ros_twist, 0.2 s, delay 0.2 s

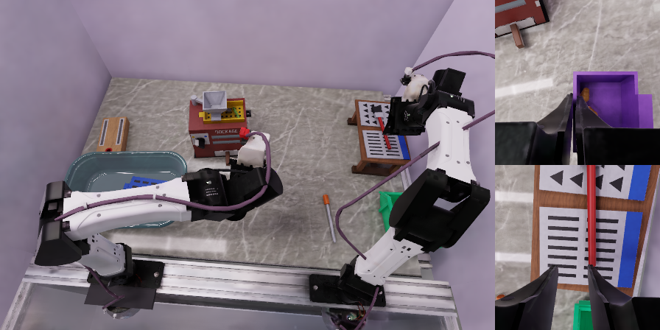R 424 -425 187, 59 7 -81, 9 -100 -2, 29. L 223 -30 218, 82 -18 -54, -19 -98 4, 3. Camera -104 -37 849, 49 3 -87, 7 -100 1

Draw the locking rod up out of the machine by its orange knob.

right_twist: {linear: {x: 0.000, y: -0.005, z: -0.003}, angular: {x: 0.00, y: 0.02, z: -0.03}}
right_gripper: {position: 0.030}
left_twist: {linear: {x: -0.011, y: -0.069, z: -0.111}, angular: {x: -0.01, y: -0.03, z: -0.03}}
left_gripper: {position: 0.000}
